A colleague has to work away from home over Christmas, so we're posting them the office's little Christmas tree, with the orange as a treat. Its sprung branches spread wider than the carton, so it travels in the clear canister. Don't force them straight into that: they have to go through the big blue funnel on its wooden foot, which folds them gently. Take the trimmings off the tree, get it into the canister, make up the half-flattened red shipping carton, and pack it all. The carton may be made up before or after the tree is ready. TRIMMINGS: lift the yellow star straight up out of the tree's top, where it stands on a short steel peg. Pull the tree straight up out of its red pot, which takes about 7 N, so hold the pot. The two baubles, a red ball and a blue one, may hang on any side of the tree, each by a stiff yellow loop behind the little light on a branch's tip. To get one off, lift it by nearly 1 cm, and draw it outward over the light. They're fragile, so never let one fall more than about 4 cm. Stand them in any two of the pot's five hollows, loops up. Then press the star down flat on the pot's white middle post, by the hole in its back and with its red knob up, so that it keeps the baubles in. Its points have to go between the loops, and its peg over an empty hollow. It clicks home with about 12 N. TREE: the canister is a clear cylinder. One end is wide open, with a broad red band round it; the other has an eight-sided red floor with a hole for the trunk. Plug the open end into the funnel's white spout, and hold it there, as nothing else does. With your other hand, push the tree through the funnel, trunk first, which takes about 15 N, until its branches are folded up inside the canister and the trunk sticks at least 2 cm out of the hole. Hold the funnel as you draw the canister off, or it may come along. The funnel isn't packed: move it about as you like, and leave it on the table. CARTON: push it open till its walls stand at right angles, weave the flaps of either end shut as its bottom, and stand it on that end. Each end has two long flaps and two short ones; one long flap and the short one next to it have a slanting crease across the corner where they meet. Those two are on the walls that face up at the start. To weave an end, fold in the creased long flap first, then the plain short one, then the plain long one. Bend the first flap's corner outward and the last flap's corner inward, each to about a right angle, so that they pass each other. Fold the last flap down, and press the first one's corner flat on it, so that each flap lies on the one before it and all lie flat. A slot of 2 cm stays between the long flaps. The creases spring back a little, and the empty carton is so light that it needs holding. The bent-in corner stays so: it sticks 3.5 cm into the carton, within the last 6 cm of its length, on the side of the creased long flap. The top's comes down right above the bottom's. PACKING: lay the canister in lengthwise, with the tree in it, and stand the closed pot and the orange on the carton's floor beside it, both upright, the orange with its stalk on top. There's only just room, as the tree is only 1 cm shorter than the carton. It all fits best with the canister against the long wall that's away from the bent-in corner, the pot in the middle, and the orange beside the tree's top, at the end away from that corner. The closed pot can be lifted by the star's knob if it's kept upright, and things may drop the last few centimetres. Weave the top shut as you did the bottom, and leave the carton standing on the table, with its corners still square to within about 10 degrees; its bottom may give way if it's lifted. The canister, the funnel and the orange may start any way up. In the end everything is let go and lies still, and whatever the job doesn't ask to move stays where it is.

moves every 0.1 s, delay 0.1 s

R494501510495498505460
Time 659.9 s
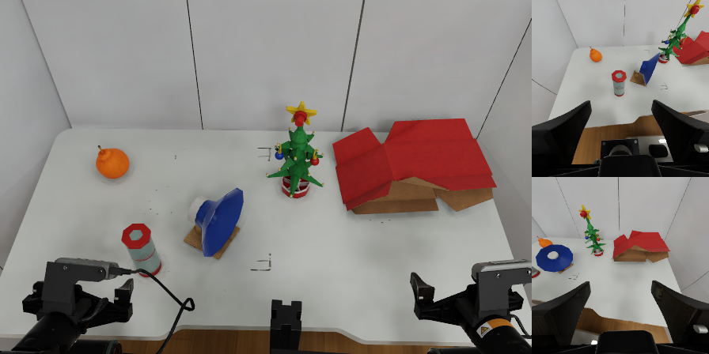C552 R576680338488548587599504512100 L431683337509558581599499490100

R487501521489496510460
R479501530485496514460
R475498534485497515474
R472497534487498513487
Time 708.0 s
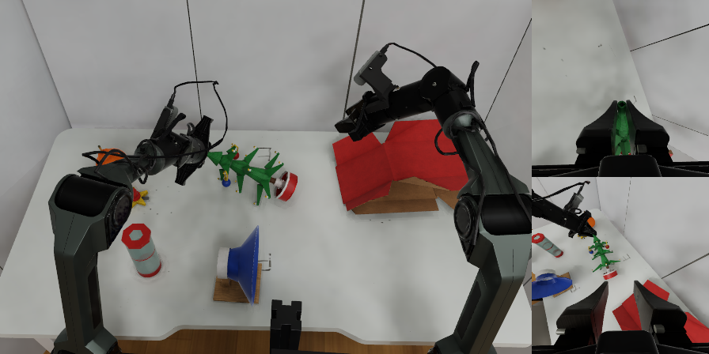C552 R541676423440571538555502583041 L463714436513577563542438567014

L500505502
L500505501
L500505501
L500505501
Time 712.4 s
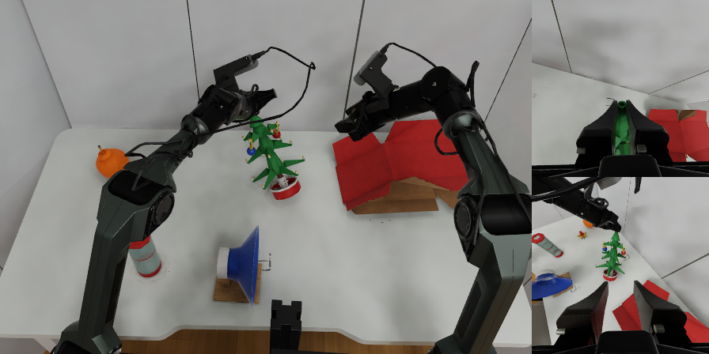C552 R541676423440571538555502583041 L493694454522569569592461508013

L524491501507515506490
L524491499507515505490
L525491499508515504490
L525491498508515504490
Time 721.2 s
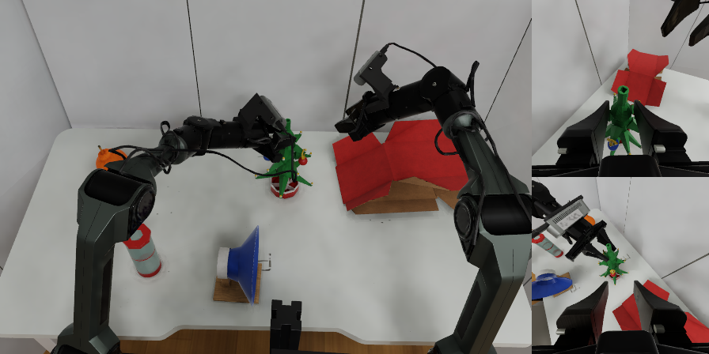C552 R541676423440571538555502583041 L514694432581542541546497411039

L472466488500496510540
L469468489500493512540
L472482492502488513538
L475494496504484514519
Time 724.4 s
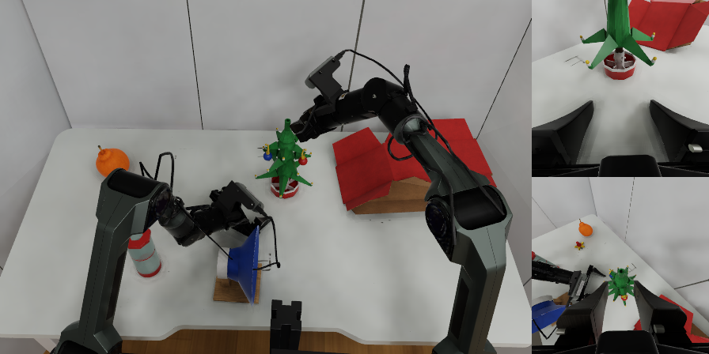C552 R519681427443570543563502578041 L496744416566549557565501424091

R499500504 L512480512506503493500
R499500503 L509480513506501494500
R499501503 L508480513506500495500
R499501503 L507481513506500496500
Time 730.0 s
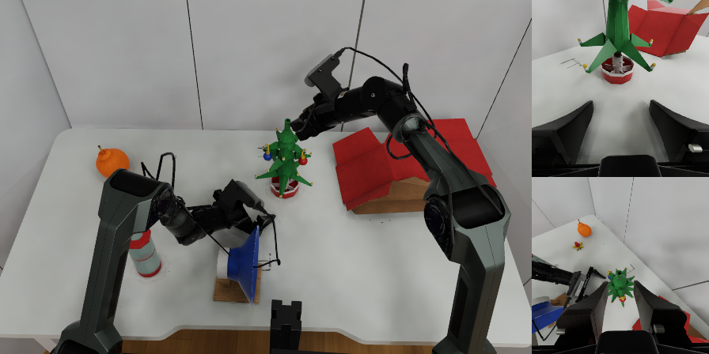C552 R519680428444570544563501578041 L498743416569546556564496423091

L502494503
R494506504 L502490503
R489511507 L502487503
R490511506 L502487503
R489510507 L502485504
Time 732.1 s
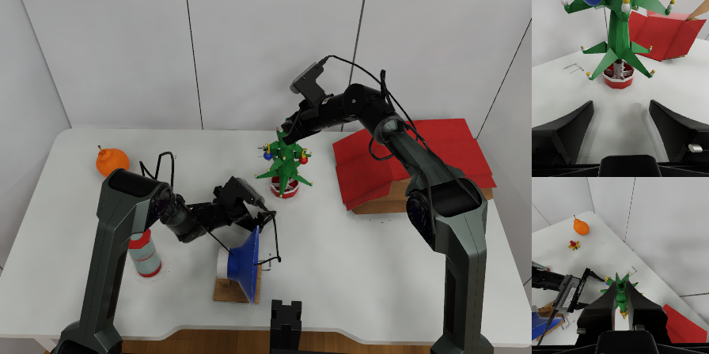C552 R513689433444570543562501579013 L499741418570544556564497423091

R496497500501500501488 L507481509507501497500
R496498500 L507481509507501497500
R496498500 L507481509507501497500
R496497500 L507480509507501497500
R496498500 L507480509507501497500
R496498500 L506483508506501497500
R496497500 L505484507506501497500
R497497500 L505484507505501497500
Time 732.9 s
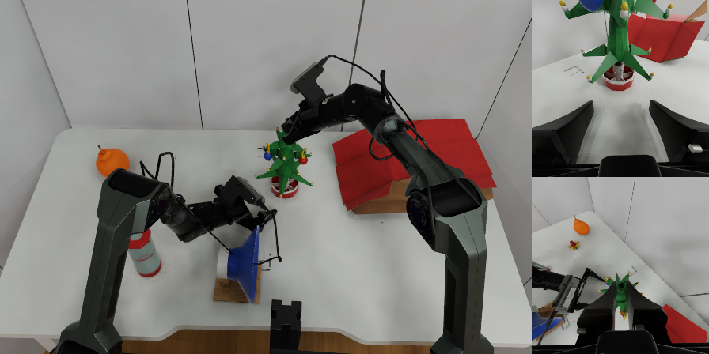C552 R513689433444570543562501579013 L499740418570543557564498423091

R497498500 L505485507505501498500
R496498500 L504486507505500498500
R496498500 L504486507505501498500
R497498500 L504486506505501498500
R496498500 L504486506505501498500
R497498500 L504486506505501498500
R497497500 L504486506505501498500
R497497500 L504486506505501498500
R497498500 L504486506505501498500
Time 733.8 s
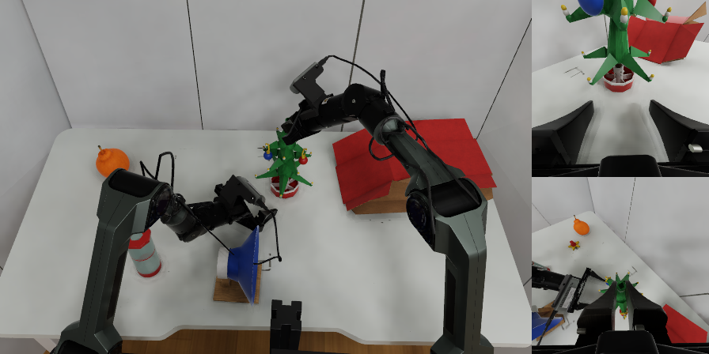C552 R513689433444570543562501579013 L499739418570542557564499423091

R497498500 L504488506504500498500
R497498500 L503491504
R497498500 L502493503
R496498500 L501495502
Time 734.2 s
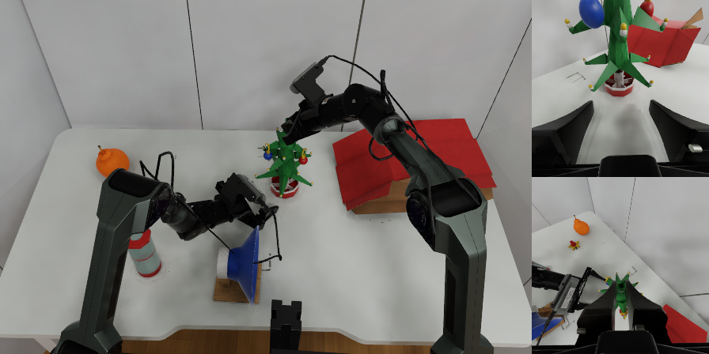C552 R513689433444570543562501579013 L500738420571540558563500422091

R497498500 L501495502
R498498500 L501496501
R498498501 L501496502
R499498501 L501496502
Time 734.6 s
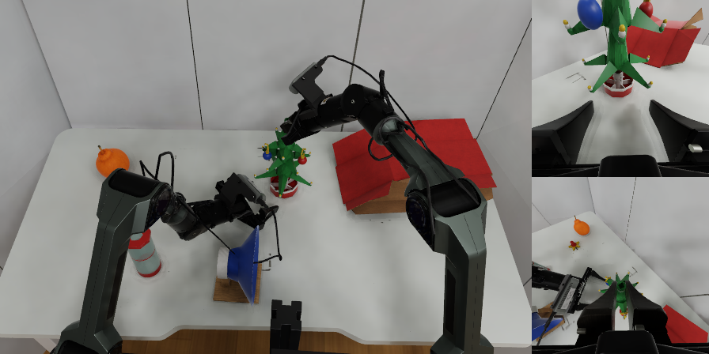C552 R512689433444570543562501579013 L500737420571540558563500422091

R499498500 L501496501
R499498500 L501496501
R499498501 L501496501
R499498501 L501496501
R499498500 L501496501
R499498500 L501497501
R499498501 L500498501
R498498500
R499498500
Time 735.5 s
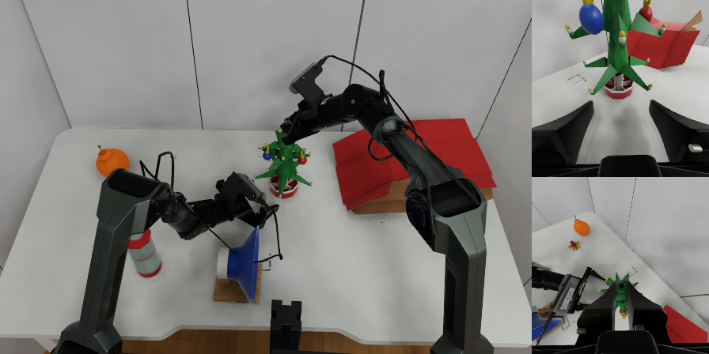C552 R512689433444570543562501579013 L500736420571539558563500423091

R502497504499500502490
R505497507497500504490
R509496509496500505490 L505500506501498498500
R511495509495500506490 L511502511503496496500
R511495510495500506490 L516504514504495495500
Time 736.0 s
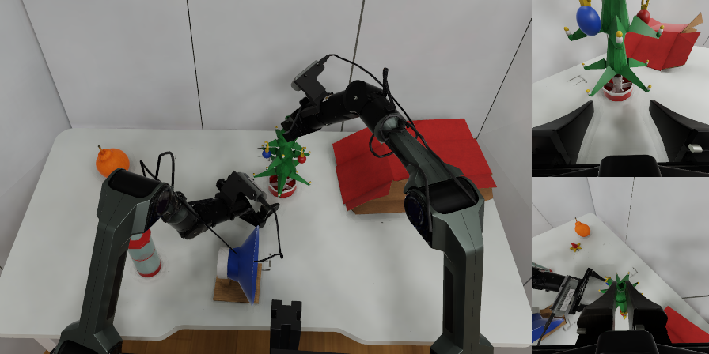C552 R513689435442570542562504579013 L501736420571538559564500423091

R512495510495500506490 L517508514504495495500
R509495506497500504490 L515509513503495496500
R505495503 L514509513503496496500
R503496501 L513507513502497497500
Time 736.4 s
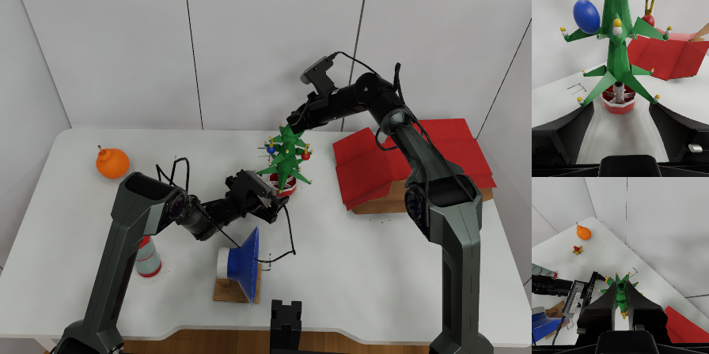C552 R516689438438569538562512578013 L507736426570530565568501427091

R502496500 L513507512501498498500
R502496500 L511506510501499499500
R502496500 L510508508
R502496500 L508508506500500500500
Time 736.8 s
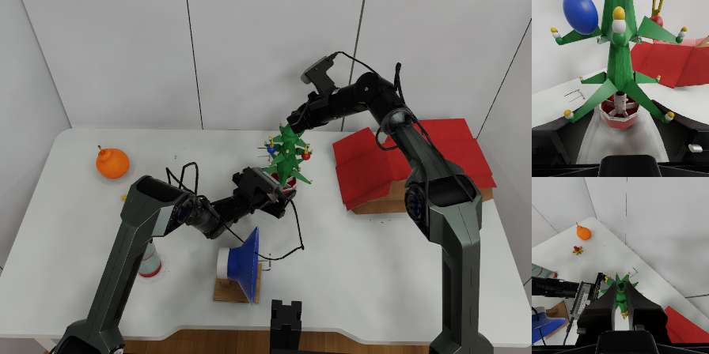C552 R516689438438569538562512578013 L511736431569525568570501429091

R502496500 L506508503
R502496500 L506508502
R501496500 L506508503
R500496500 L507508504499500500500
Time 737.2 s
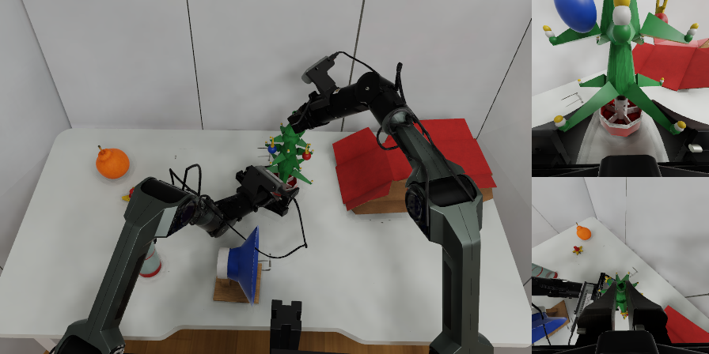C552 R517689438438569538562513578013 L513736433569523568570501429091

R499497499 L507508505
R499497500 L504509502
R499497500 L501510500
R499497500 L500511499497500501500
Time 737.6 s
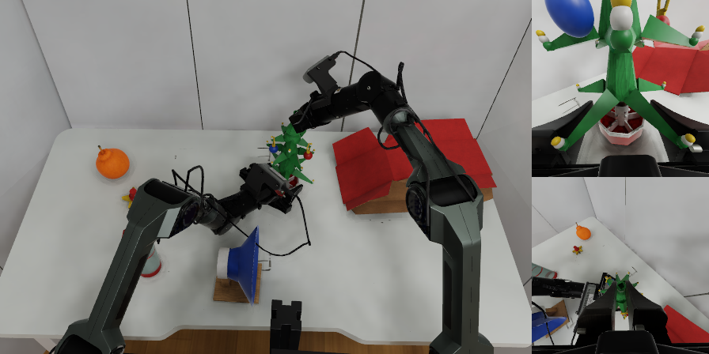C552 R517689438438569538562513578013 L515736434570521568570502428091

R499497500 L500511499497500501500
R499497500 L499511498497500501500
R500497500 L499511498497500501500
R499497500 L499511498497500501500
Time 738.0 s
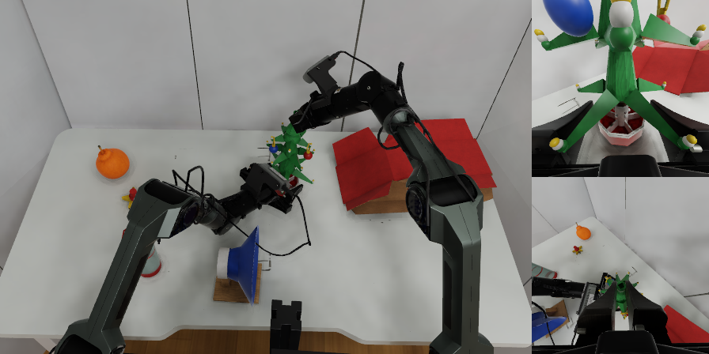C552 R517689438438569538562513578013 L515736434570521568570502428091

R499497500 L499510498497500501500
R499497500 L499510498497500501500
R499497500 L499510498497500501500
R499497500 L499510498497500501500
R499497500 L499510498497500501500
R500498500 L499509499
R500498500 L500507499
R500498500 L500503499
R500498500
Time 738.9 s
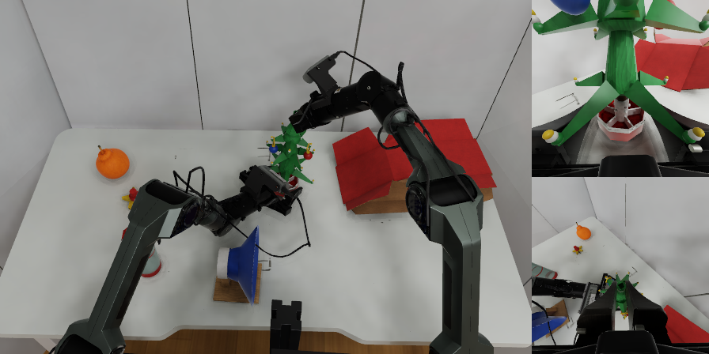C552 R517689438438569538561513578013 L515738434569523568570501428091

R500498500
R500498500
L500500500500500500460
L500500500500500500460
L501500500500500500460
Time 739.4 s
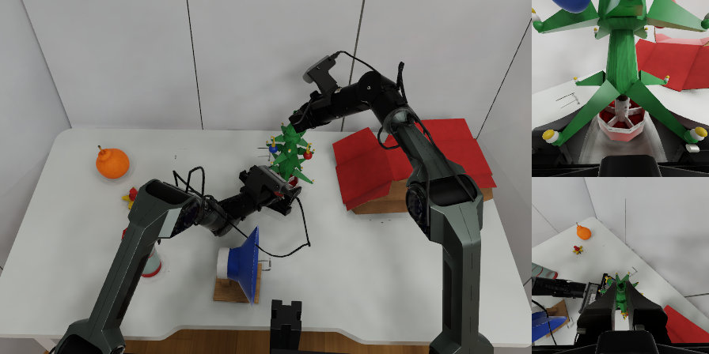C552 R517689438438569538561513578013 L515738434569523568570501429087

L501500500500500500460
L501500500500500500460
hold
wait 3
L501500499500500500514
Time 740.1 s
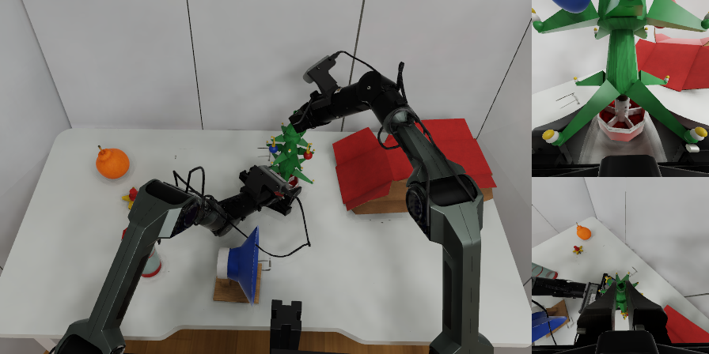C552 R517689438438569538561513578013 L515738434569523568570501429087

L500501499500500500508
L499502499500500500505
L498504499
L497506499
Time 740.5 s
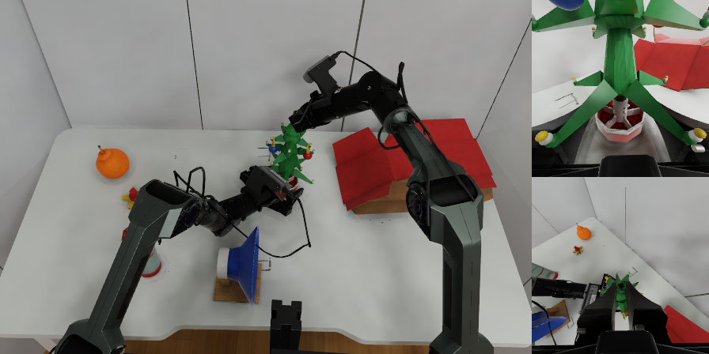C552 R517689438438568538561513578013 L515739434570523568570501428095

L497506499
L497503499
L497500500
L498498501501500500460
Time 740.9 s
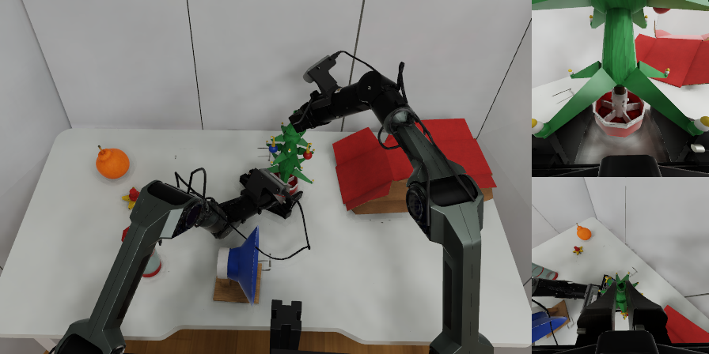C552 R517689438438568538561513578013 L515741433569525568570500428095

L498498501501500500460
L497498501501500500460
L499498499501500500460
L499498499501500500460
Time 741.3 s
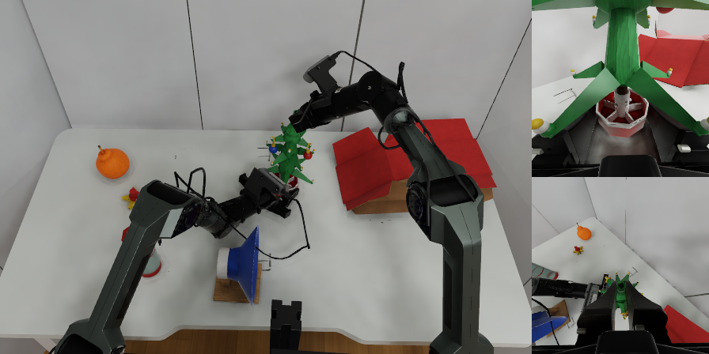C552 R517689438438568538561513578013 L514741434569525568570500429075

L499498499501500500460
L499498499
L499498499
L499498499
L499498499
L499498499
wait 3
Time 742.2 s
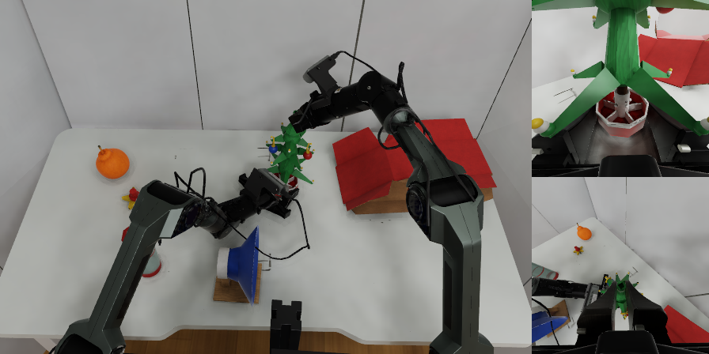C552 R517689438437568538561513578013 L514741433569525568570500429075

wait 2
R501496501
R501491502
R502487502
R502485502
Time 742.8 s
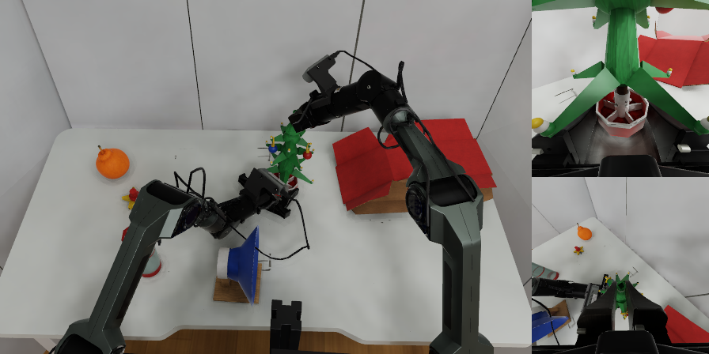C552 R517688438437569537561513578013 L514740433569524568570500429075

R502483502 L500502500
R502482501 L500504500
R503480501 L500506499
R504478501 L499507499
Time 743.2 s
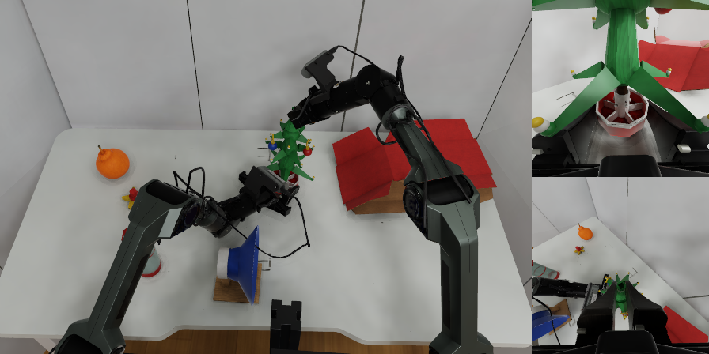C552 R516686438438569537560513579013 L514738434569522569570499429075

R504476501 L499509499
R504474501 L499511499500501503490
R505473500 L498513498499501504490
R505471500 L498516498499501505490
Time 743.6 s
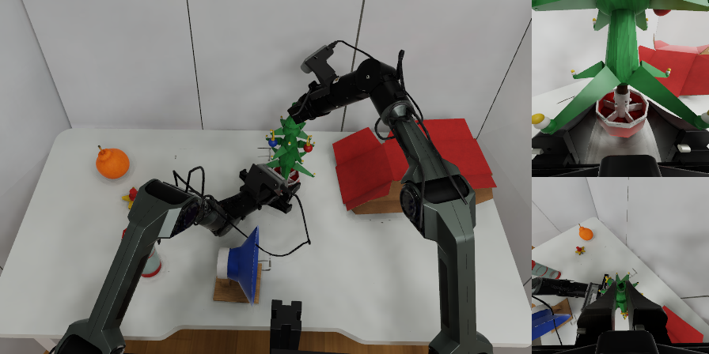C552 R516683439438570536560512579013 L515735434570519569570498429075

R505474500501501503490 L497519497498500505490
R505478499501501503490 L496521497497500506490
R504480499501501503490 L496523496497501507490
R504480499502502503490 L496524496497501507490
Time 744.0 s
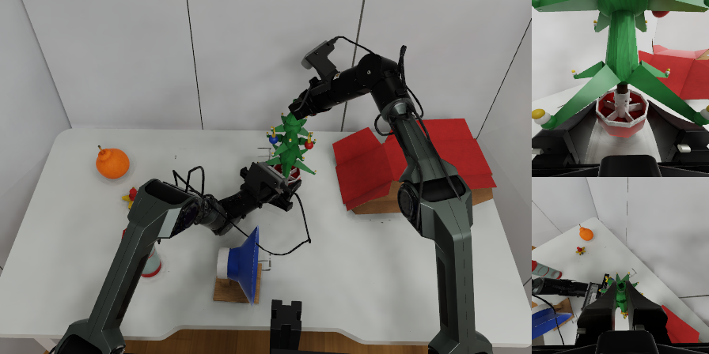C552 R517681439439571535560513579013 L516734435570517569570498429075

R504480499502502503490 L496524496497500507490
R503481499502501503490 L495524497497500507490
R503481499502501503490 L496524497497500507490
R504480499502502503490 L496524496497500507490
R504480499502502503490 L496524496497501507490
R503480499502501503490 L496524496497501507490
R503481499502501503490 L496524496497500507490
R503480499502502503490 L495524497497500507490
R503480499502502503490 L496524497497500507490
R502480497503502502490 L496524496497500507490
R500481495504502501490 L496524496497501507490
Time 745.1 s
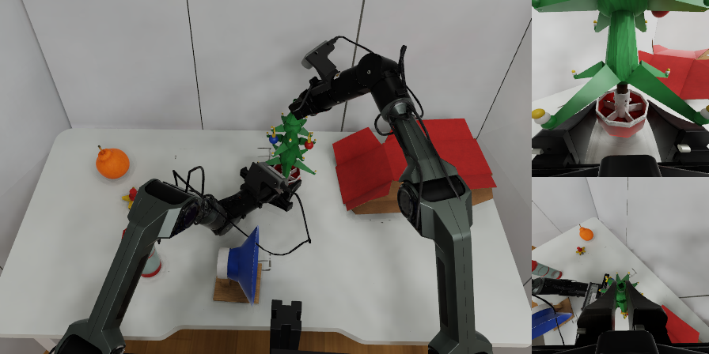C552 R517681439439571535560513579013 L516734435570517569570498429075

R498481494505501500490 L496524496496500507490
R497481494505501500490 L495524497496500507490
R497481494506501499490 L494524497496500506490
R496481493506500499490 L494524497496500506490
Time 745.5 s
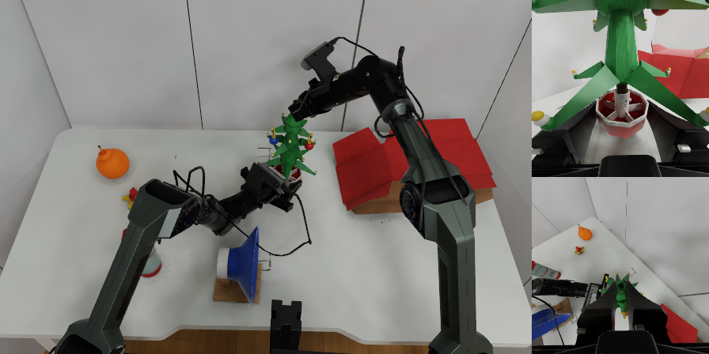C552 R517681438440571537561511578013 L516734434571517569570500428075

R497481495505500499490 L494524497495500506490
R498482497504500500490 L494525497494499505490
R499483498504500501490 L494525497494499505490
R500483498504500501490 L494525497494499505490
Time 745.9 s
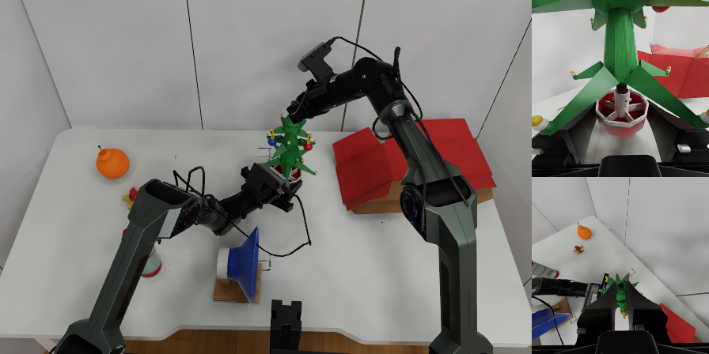C552 R516681437442572538561508579013 L516733434571516569569501428075

R500482498504500501490 L494526498494499505490
R499483498503500501490 L494525498494499505490
R500483498503500501490 L494525498494499505490
R500482498503500501490 L494525498494499505490
R500483498504500501490 L494525498494499505490
R500483498504500501490 L494526498494499505490
R500483498503500501490 L494524498494499505490
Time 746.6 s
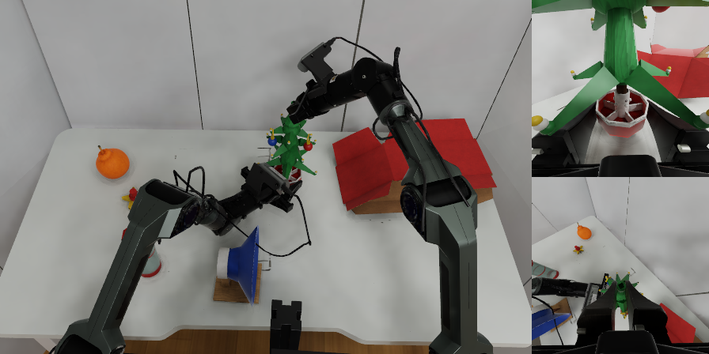C552 R516681437442572538562508578013 L516734434571516569569501428075

R500481498504500502490 L495520498495500504490
R499480499504500502490 L496519497496500504490
R499480499504500502490 L496519498496500504490
R499479499504500502490 L496518498496499504490
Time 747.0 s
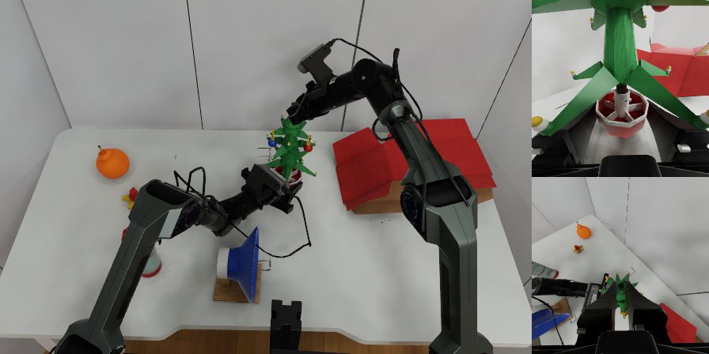C552 R516682437442572538562508578013 L516734434571517568569501428075

R499479499504500502490 L496518498496499504490
R499479499504500502490 L496518498496500504490
R499479499504500502490 L495518498496500504490
R499479499504500502490 L496518498496500504490
R500480499504500502490 L496518498496499504490
R500482499504500501490 L495519498495499504490
R499484499503500501490 L495520497495500504490
R499489499 L496517497496500504490
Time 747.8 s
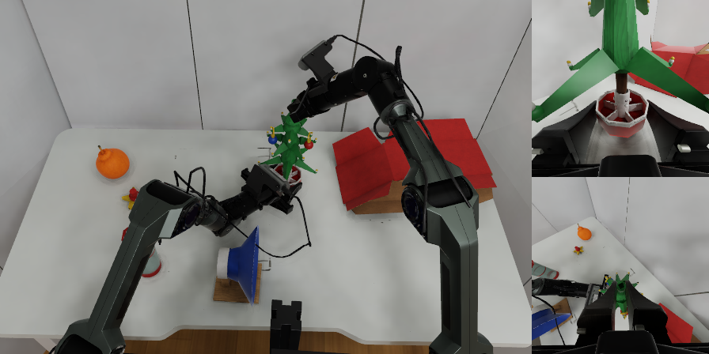C552 R516676437441570541562506578013 L515738434570521568570501428075

R499509500 L501495501
R499526499494499498490 L501496501
R499531499493499497490 L500496502
R499531500493499497490 L500496502
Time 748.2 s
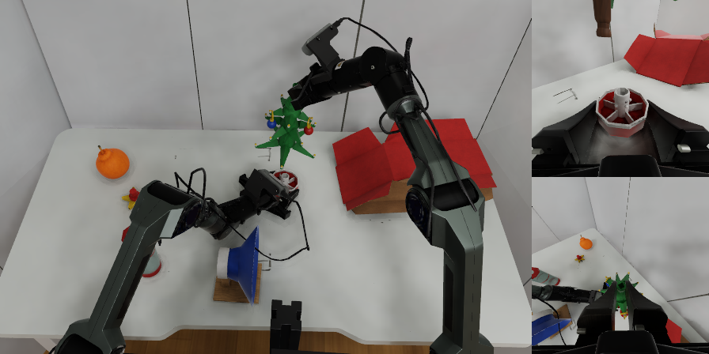C552 R516668437439565546562503578013 L514741433569524568570501428075

R499531500493499497490 L500495502
R499531500493499497490 L501496501
R499531500493499497490 L501496501
R499531500493499497490 L500495502
R499531500493499497490 L500496502
R499528499494499497490 L500496502
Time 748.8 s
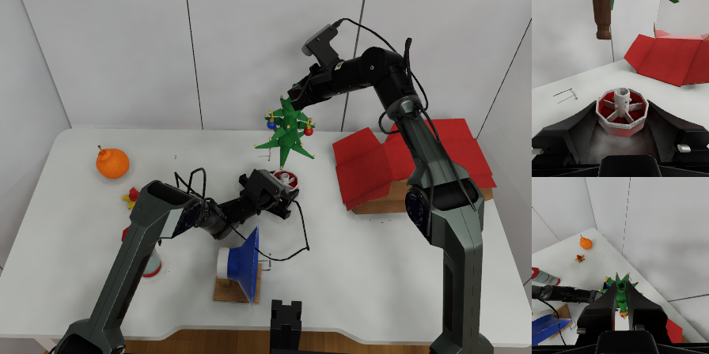C552 R516668437439565545562503578013 L514741433569524568570501428075

R500522498495499498490 L501495501
R500512498497499498490 L501496501
R500506499 L501496501
R500504499 L500495502
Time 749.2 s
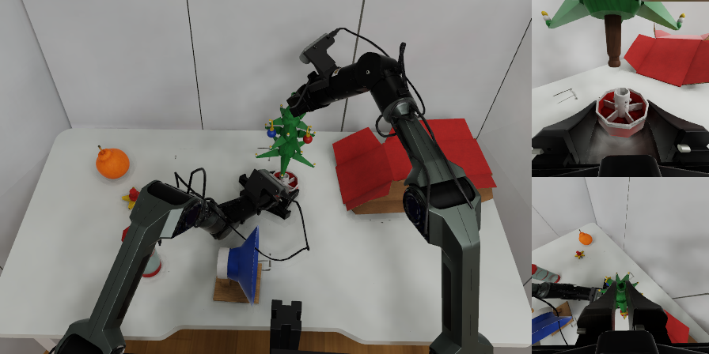C552 R515674437440568542562506578013 L514741433569524568570501428075

R500503499 L500495502
R500502499 L500496502
R501502499 L501496501
R500502499 L501495501
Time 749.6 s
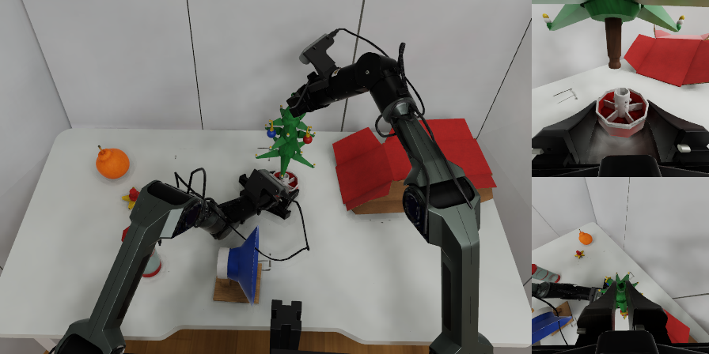C552 R515675437440569542562506578013 L514741433569524568570501428075

R501503499 L500496502
R501503499 L500496502
R501503499 L500496501
R501503499 L498492504
R501503499 L495489507
R501502499 L489489514
R501502499 L482490522
R507503493 L478490528
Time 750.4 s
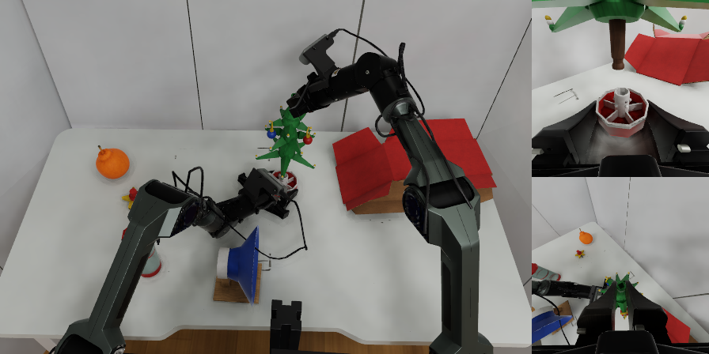C552 R515675437440569541562507578013 L513741434570525567568501427075

R513503487501499498490 L476489530
R518502483502499498490 L478490528
R519498482503499499490 L480490526
R521496483504500499490 L487493520
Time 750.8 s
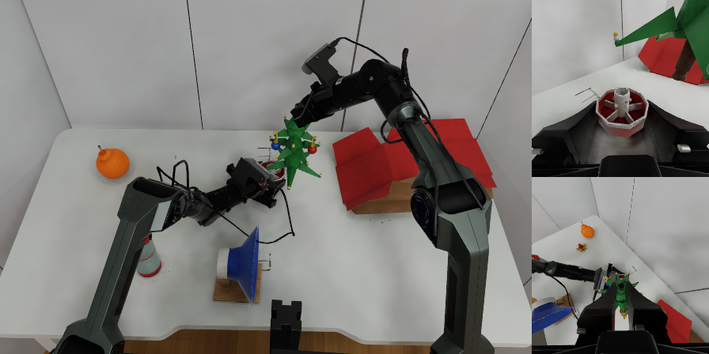C552 R518678432442571538560506580013 L505741442570526567569501428075

R521496483504500499490 L492497514
R520497483503499499490 L497496509
R518498484 L499496506
R514498489502500500490 L500496504
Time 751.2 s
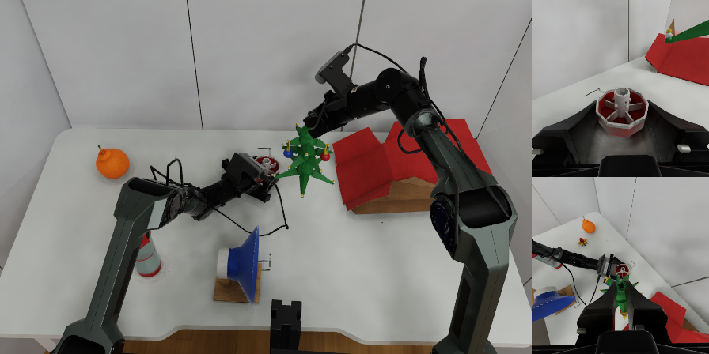C552 R525678425442572539559503581013 L503741445570525567569501428075

R512500491502500500490 L500496504
R510501493 L500496503
R509502493502500499490 L500495503
R508502494 L500496503
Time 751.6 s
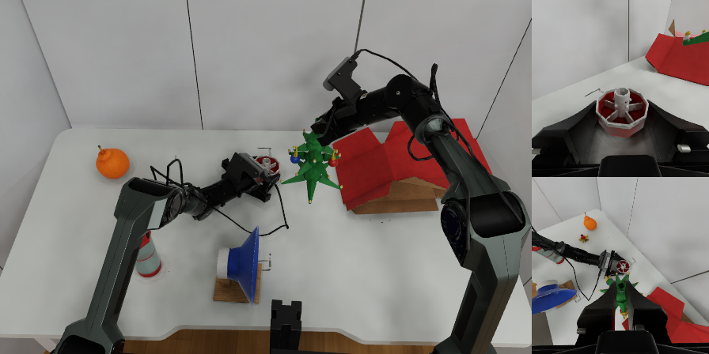C552 R528678422442572539558502582013 L503741446570524567569501428075

R506503497 L500496503
R505504499 L500496503
R504505500 L500496503
R504504500 L500496503
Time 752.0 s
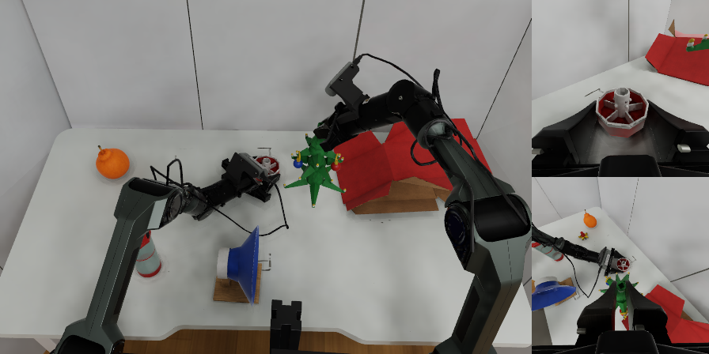C552 R529680420443572539557501582013 L503741446570524567569501428075

R503502501 L500496503
R503499501 L500496502
R503498501 L500496502
R503498500 L499496502
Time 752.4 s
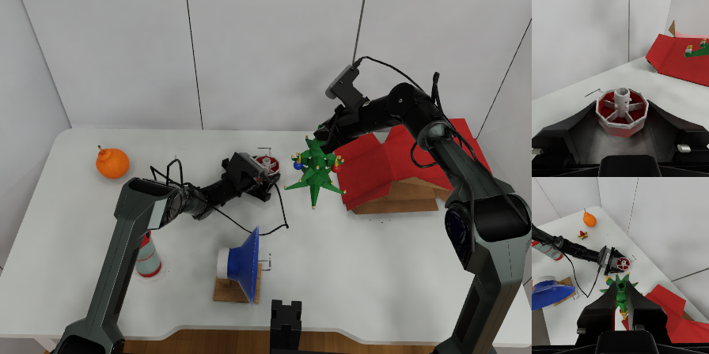C552 R529682420443572539557501582013 L503741446570524567569501428075

R502498500 L500496502
R502498500 L500496502
R502498500 L500496502
R502498500 L499496502
R502498500 L499496502
R502498500 L500497502
R502498500 L500497502
R502498500 L500497502
R502498501 L500496501
L500496501
L499497501
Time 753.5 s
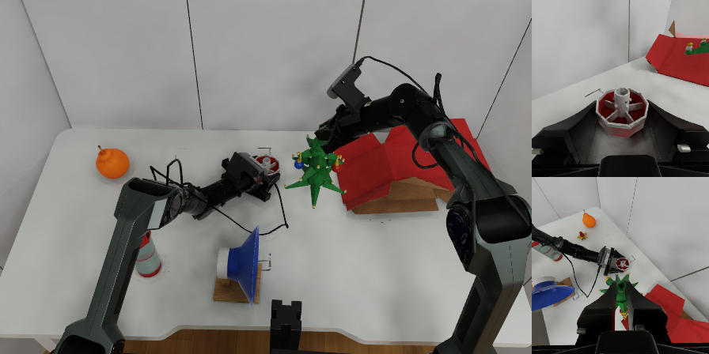C552 R530681420443571540558501581013 L503741446570524567569501428075

L499497501
L500497501
L500497501501499499520
L500497501501499499520
L500496501501500500516
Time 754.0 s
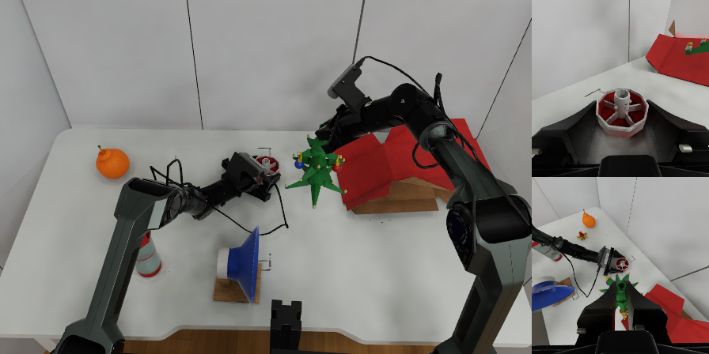C552 R530681420443571540558501581013 L503741446570524567569501428077

L499495502
L500495502
L500495502
L500495501
L495485500499500502500
L490476498496500504500
